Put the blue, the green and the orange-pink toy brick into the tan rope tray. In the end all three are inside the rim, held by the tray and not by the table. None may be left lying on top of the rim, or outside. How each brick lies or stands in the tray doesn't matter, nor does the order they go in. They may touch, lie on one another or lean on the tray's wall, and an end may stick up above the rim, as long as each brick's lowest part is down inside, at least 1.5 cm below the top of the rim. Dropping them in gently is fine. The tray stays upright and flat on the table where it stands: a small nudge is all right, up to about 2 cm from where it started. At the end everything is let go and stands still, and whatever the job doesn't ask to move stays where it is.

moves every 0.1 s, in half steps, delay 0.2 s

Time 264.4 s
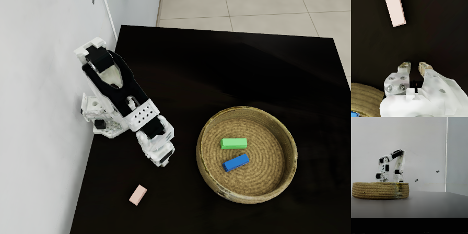C563 R490636288500600501432499573013

R471500473
R471498473500496500500
R471498473498490500500
R470500471498482498500
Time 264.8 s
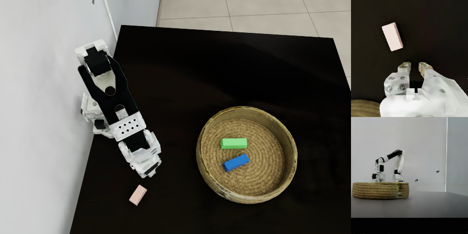C563 R484636284499600502435498576013

R470500471500478500500
R474498468500478500500
R476498468500480500500
R476500468500482500500
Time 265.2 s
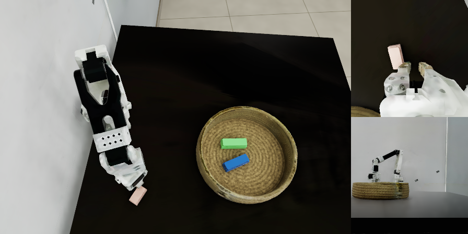C563 R477636277500600501425500566013

R476500468500484500500
R476498466500488500500
R478498465502488500500
R480500465502486500500
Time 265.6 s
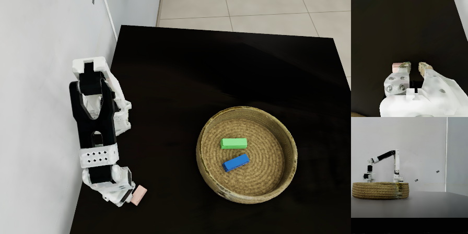C563 R472636269500600499417500556013

R480500465500486500500
R480498465500482500500
R481498463500476500500
R485500462498472500500
